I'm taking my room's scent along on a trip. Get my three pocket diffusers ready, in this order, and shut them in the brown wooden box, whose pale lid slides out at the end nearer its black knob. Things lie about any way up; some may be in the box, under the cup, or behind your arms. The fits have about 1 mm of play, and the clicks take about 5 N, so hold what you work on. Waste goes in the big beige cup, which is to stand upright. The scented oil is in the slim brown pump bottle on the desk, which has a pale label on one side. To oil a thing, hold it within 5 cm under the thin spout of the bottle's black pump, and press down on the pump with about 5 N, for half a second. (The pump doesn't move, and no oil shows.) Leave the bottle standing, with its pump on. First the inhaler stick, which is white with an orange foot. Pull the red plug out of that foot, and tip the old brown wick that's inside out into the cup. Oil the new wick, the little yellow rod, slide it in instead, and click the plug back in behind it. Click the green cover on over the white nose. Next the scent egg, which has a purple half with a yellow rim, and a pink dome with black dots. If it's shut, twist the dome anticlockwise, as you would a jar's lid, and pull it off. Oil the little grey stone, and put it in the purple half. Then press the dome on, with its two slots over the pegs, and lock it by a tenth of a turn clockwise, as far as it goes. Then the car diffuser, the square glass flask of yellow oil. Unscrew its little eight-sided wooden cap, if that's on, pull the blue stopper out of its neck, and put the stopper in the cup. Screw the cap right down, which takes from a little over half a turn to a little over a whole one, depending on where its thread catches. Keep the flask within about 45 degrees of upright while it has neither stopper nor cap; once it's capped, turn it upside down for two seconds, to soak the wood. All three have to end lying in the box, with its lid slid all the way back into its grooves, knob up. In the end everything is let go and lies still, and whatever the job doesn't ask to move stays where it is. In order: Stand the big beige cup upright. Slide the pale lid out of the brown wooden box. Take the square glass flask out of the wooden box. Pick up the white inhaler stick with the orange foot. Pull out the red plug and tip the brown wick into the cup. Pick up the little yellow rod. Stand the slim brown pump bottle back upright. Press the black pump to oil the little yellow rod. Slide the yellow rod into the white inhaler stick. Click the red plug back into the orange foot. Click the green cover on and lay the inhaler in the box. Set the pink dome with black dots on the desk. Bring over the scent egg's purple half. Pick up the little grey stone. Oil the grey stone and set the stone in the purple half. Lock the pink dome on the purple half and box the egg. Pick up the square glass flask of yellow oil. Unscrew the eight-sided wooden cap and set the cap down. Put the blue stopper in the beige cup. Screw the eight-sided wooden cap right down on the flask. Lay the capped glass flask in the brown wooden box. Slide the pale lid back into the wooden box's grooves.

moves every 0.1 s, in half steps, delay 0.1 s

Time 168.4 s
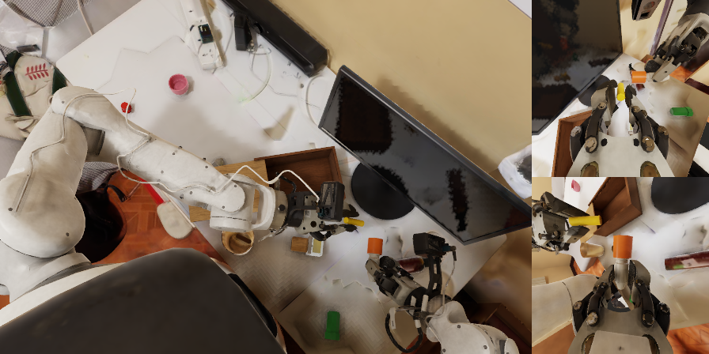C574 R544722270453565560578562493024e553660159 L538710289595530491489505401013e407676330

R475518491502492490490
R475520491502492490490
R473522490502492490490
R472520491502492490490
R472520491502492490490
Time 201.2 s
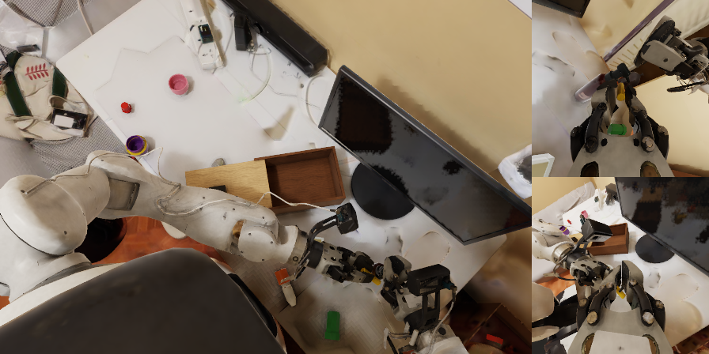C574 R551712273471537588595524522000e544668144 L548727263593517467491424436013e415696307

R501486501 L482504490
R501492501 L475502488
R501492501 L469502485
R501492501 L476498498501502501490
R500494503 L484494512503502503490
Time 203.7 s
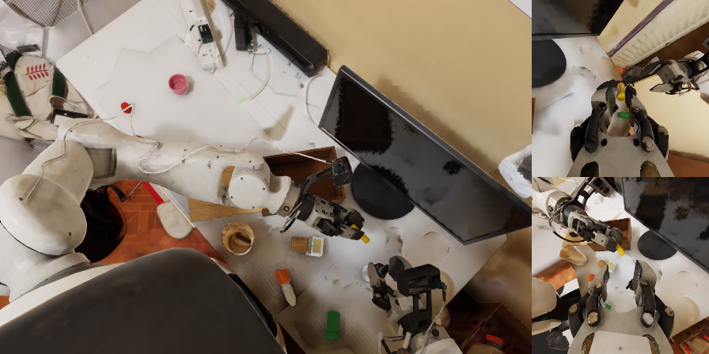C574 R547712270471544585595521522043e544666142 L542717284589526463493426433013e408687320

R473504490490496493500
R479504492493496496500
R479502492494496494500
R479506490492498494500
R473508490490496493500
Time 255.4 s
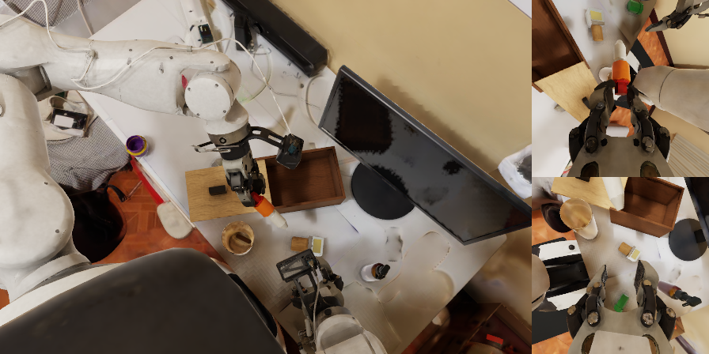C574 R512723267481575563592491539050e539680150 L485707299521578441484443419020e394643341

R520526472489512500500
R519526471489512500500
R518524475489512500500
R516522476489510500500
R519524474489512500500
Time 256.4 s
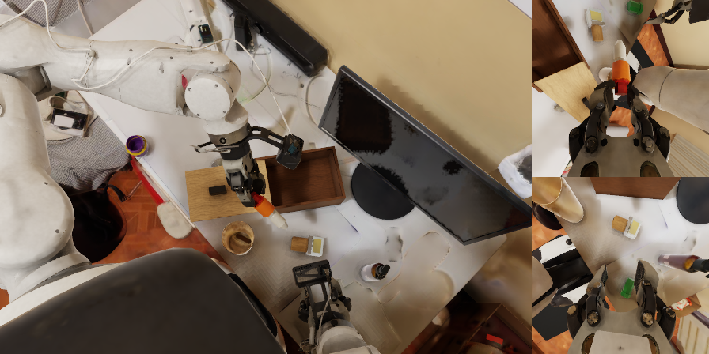C574 R518732258491583554598497521050e537678145 L485707299522578441484443419020e394643341

R520524472489512500500
R519526468486512500500
R520526469487512498500
R522526471489512500500
R519524474489512500500
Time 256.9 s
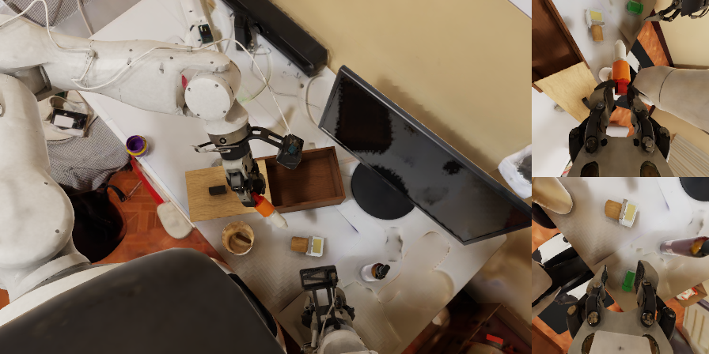C574 R521736253495587549599499513050e537678144 L485707299522578441484443419020e394643341

R518524472489512500500e492504491
R519524471489512500500
R519526471489512500500
R520524472489512500500
R520524472489510500500
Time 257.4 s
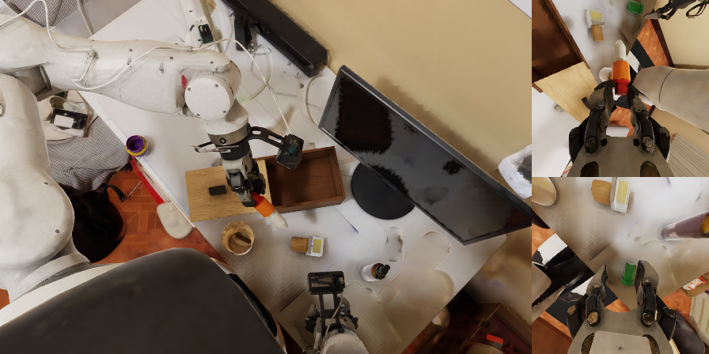C574 R524740248498590543600500503050e536679143 L485707299522578441484443419020e394643341

R518522475490510498500
R515518478492508500500
R513518476492508500500
R516518476492508500500
R515516478492506500500
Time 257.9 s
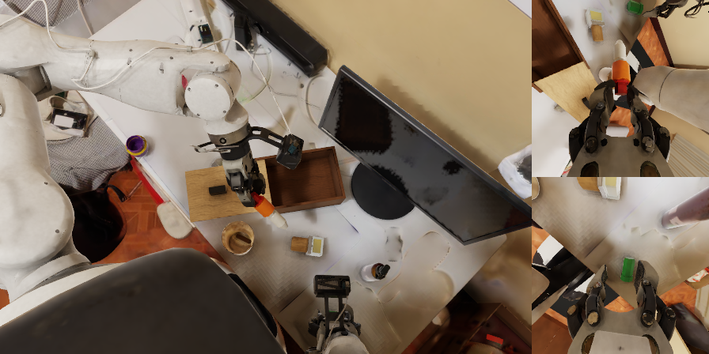C574 R526743244500592539600501497050e535678142 L485707299522578441484443419020e394643341

R515516481493506498500
R513514482493506498500
R512514480493506498500
R512514480493506498500
R512514480493506498500
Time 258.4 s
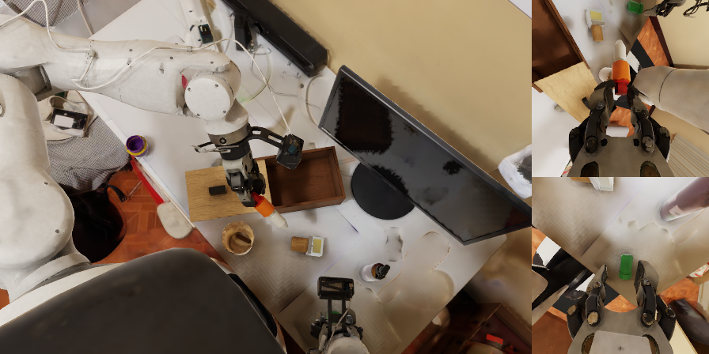C574 R527744242502593536600501493050e535678142 L485707299522578441484443419020e394643341

R512514480492506500500
R512516480492506500500
R512514483494506500500
R512512483494504500500e507490499
R510514482493504498500e510488499
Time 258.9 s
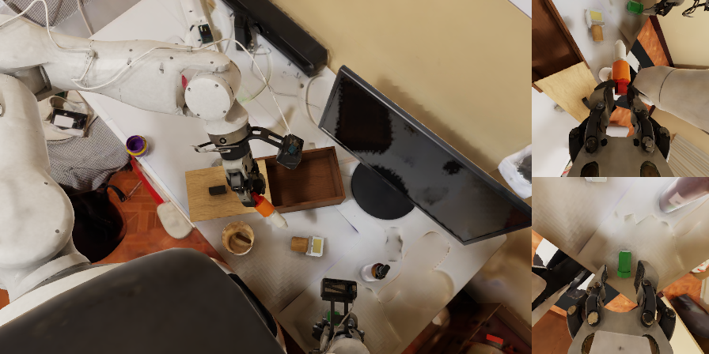C574 R528746240502594533599501489050e535678142 L485707299522578441484443419020e394643341

R515512483493506498500
R513512485493506498500
R513510485496504498500
R509506489
R507506487
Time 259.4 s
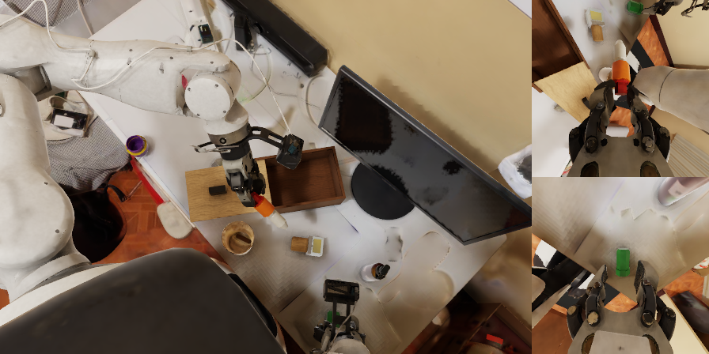C574 R529748239503595531599501486050e536677142 L485707299522578441484443419020e394643341

R507506490
R506506492
R506506492
R507506490
R507506490
R507506490
R507506490
R507506490
R507506490
R506504492
R503502494
hold
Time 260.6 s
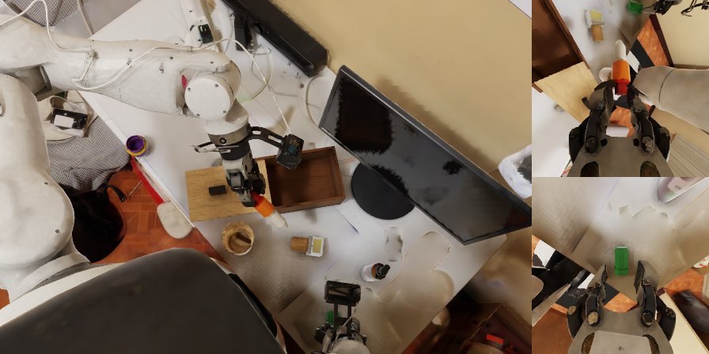C574 R530748238504595530599501486051e536677142 L485707299522578441484443419020e394643341

hold
hold
R500512503
R501522507
R498532513
R498536513
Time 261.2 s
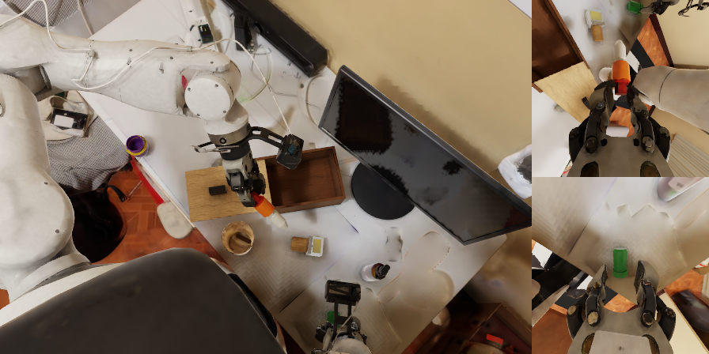C574 R531751239504595530599500486051e536678142 L485707299522578441484443419020e394643341

R497526508499502501500
R497520506
R500520508
R498522507
R498512504
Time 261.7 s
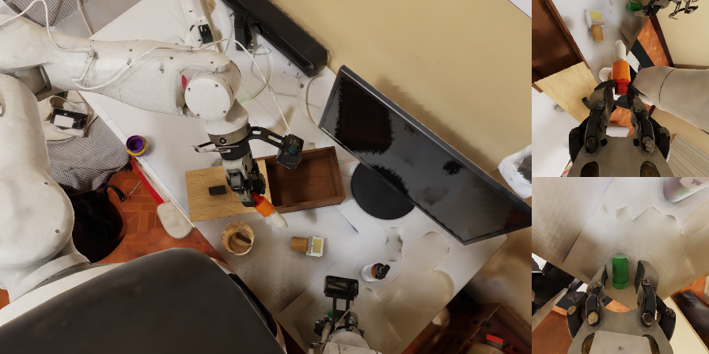C574 R531757241504596529599500485051e535681145 L485707299522578441484443419020e394643341

R497510503
R498512504
R497514506
R497514506
R497514506
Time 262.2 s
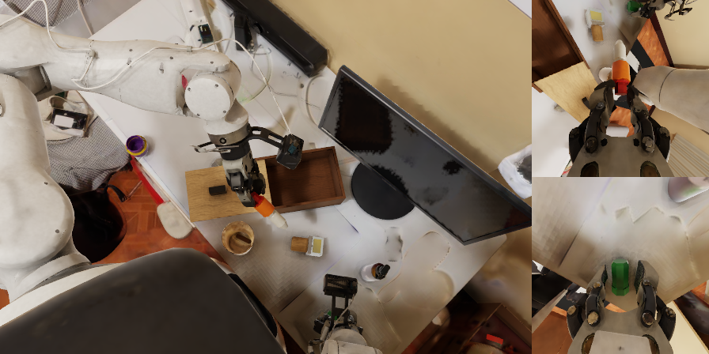C574 R531760241504596529599500485051e534682146 L485707299522578441484443419020e394643341

R498508504500498500460
R499504501500498500460
R499500501500500500461
R499500501500500500470
R499500501500500500470
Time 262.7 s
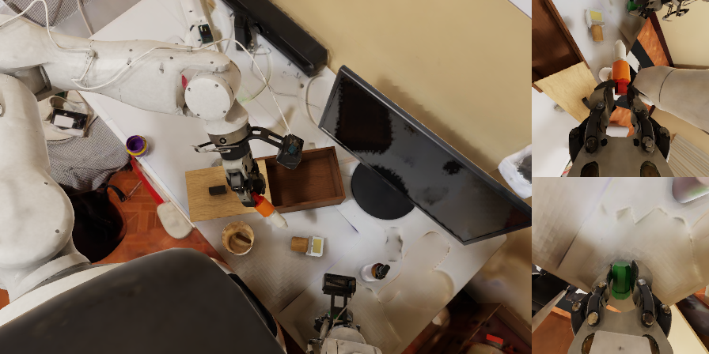C574 R531761242504596529599500485031e534683147 L485707299522578441484443419020e394643341

R499500501500500500470
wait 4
R500488500 L501500499499500499490
R500476500 L503502500499498499490
R501468501 L503504500499496499490
R504476502 L501504499
R504476499503502500490 L500506497499496499490
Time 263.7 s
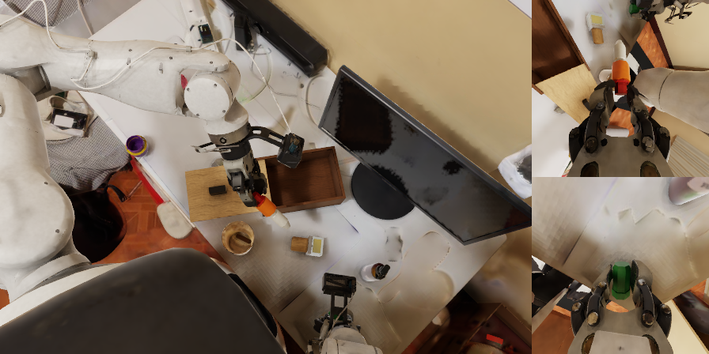C574 R530757242504596529599500485031e535682146 L486707299524577441484443420020e394643341

R503472494504506502490 L500506497499496496490
R504468493506506503490 L499508499499496496490
R503470492504506504490 L500506497497496497490
R503470492506506503490 L500506497497496497490
R503480494 L500504497
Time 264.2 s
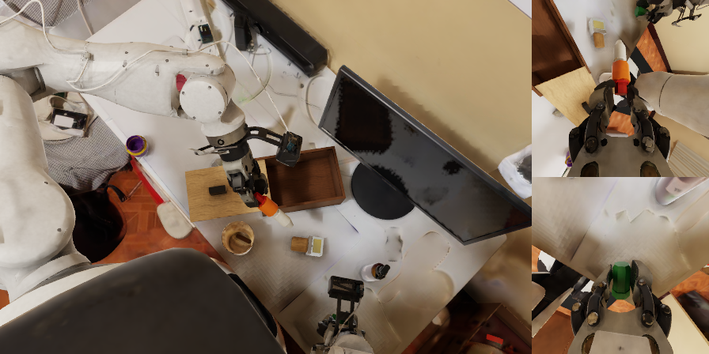C574 R531751240503595532598503481031e535679143 L487708299529575441485442420020e392642341

R503484489506506503490 L500506497499498499490
R503480483508512506490 L503506497500496497490
R505478479508514506490 L500508497499494496490
R505478479508512506490 L500506497499494496490
R505482482507510507490 L499506499
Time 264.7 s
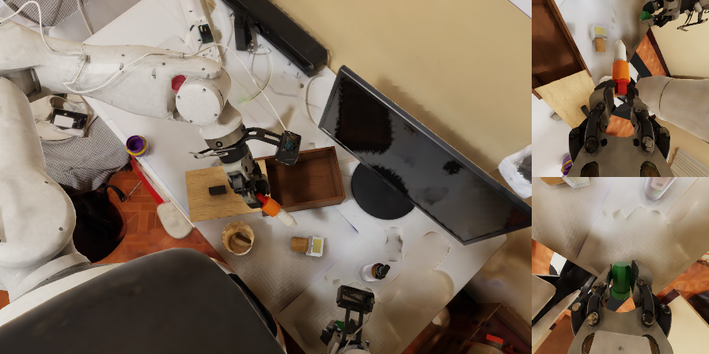C574 R532746237502593538596509473031e535673136 L488709298534573441486442420020e390642340

R505482482507512507490 L500506497497496497490
R506480480508512506490 L503508497499496496490
R506478478508512506490 L500508497499496496490
R506478478508514506490 L502506496499496496490
R505482485507510504490 L500506497499496499490
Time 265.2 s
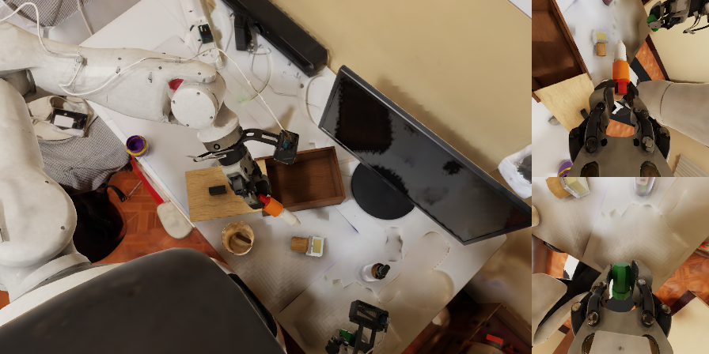C574 R533741233501590544592517464031e533665128 L489709298539571442487442420020e389642340

R503482486508512506490 L500506497497496497490
R505476487511516509490 L503508497497494494490
R507474485511518509490 L502510496497492494490
R507482487508512506490 L499508496
R507482496508514506490 L499508496499496496490
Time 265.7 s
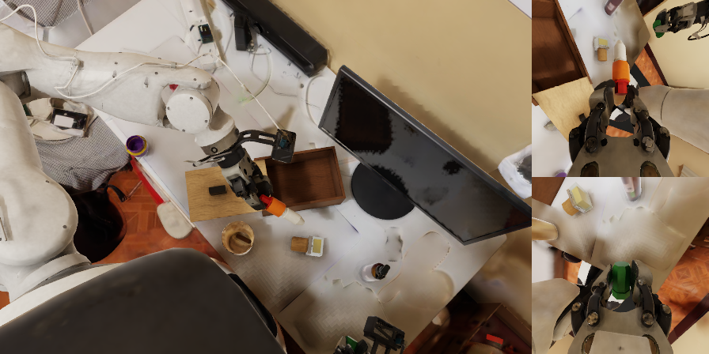C574 R534735230501585552585527454031e533654123 L491710298545568443488441420020e387642339

R506474506514518509490 L504508496499492493490
R507474507514518509490 L502510496497492494490
R507480510511516509490 L502510496497494497490
R507480519511516509490 L502508496499494496490
R505480523511516509490 L502506496499494496490
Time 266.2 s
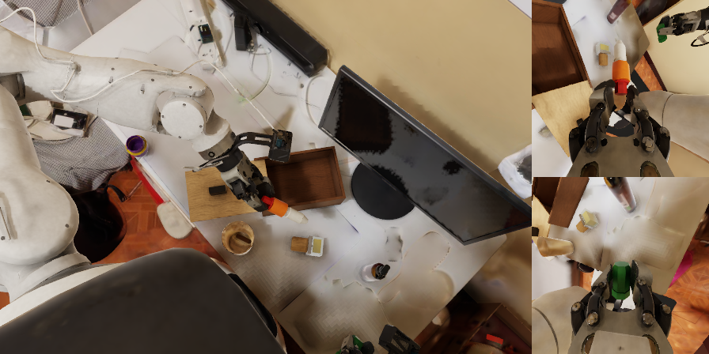C574 R536730232503579561574539445031e532648121 L492712298552565445490440420020e385641338

R505482523510512507490 L500508497497496497490
R504484524510512507490 L501508499499496496490
R508484526511514506490 L503508497499494496490
R506482527511514506490 L500508497499494496490
R506484527510514507490 L502508496499496496490
